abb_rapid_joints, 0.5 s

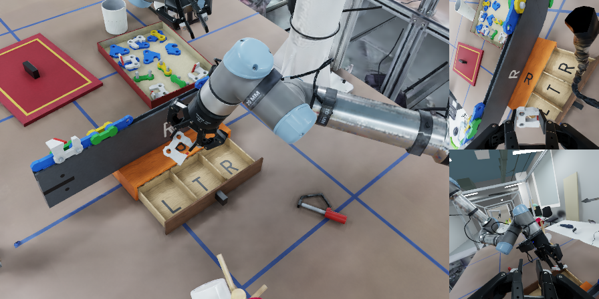R joints 31 -67 104 -8 100 37, 408 -18 361, 27 93 -23, 89 -34 -31, 30. L joints -43 -126 -93 -119 -119 81, 536 96 184, 17 -40 -90, -41 80 -43, 48. Camera 936 621 904, -47 -46 -75, -75 66 7
T_ROB_R: MoveAbsJ [31.2,-66.5,103.9,-7.7,100.2,37.1], vmax, fine, tool0;
T_ROB_R: g_MoveTo 30.1;
T_ROB_L: MoveAbsJ [-42.9,-125.6,-93.3,-118.5,-119.4,81.2], vmax, fine, tool0;
T_ROB_L: g_MoveTo 47.6;

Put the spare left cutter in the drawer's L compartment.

T_ROB_R: g_MoveTo 29.9;
T_ROB_L: MoveAbsJ [-39.0,-128.1,-92.2,-108.8,-106.4,97.6], vmax, fine, tool0;
T_ROB_L: g_MoveTo 7.6;
